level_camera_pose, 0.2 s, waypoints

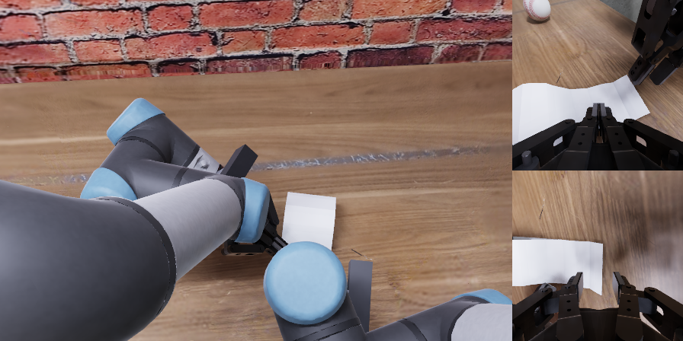R 61 741 372, 5 92 38, -11 38 -92, 36. L 34 746 465, 72 62 -33, -42 1 -91, 1. Camera 799, 0 77 64, 100 0 0
R515685343505592538489538408036 L509686366572562467458501409001

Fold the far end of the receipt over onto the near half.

R515686342506592539488539409036 L509689366571561466457500410000
